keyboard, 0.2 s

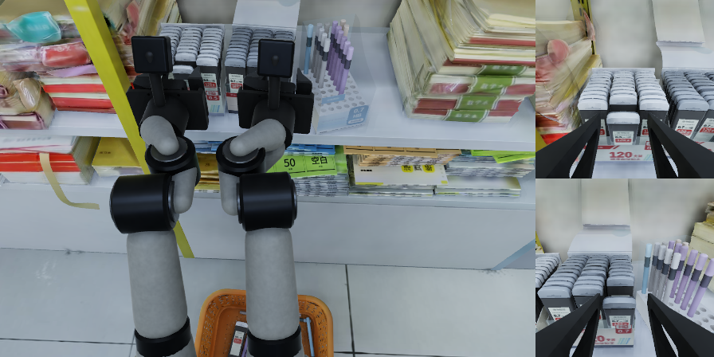R 21 373 443, 13 8 99, 99 -1 -13, 47. L -132 375 447, 5 10 99, 100 -1 -5, 47. Base. Camera 1078, 0 83 56, 100 0 0

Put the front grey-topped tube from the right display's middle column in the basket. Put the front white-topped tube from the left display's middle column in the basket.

R> d3 f9 e1 L> a1 f4
